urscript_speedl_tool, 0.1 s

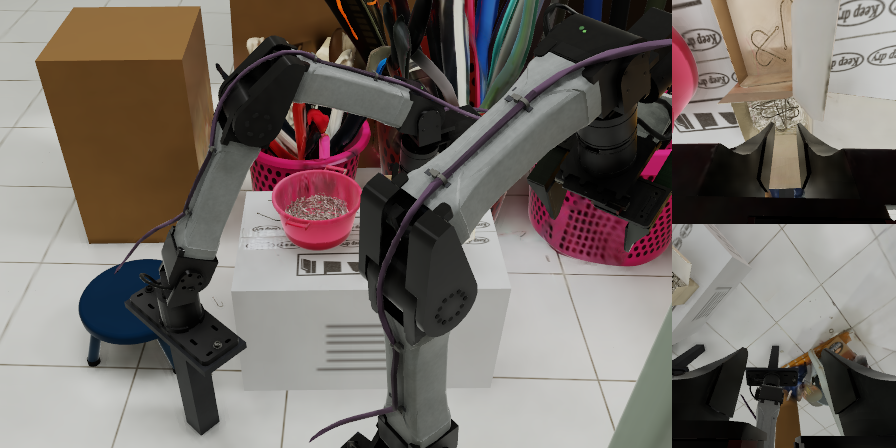R 296 499 635, 34 87 35, 73 -1 -68, 87. L 124 747 920, 2 96 28, 99 2 -11, 25. Camera 806, 0 62 78, 100 0 0

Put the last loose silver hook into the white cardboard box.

speedl(in_tool([0.000, 0.000, 0.000, 0.00, 0.00, 0.00]), a=5) # right
rq_move(0) # right
speedl(in_tool([0.086, -0.069, -0.162, 0.03, 0.11, -0.02]), a=5) # left
rq_move(182) # left
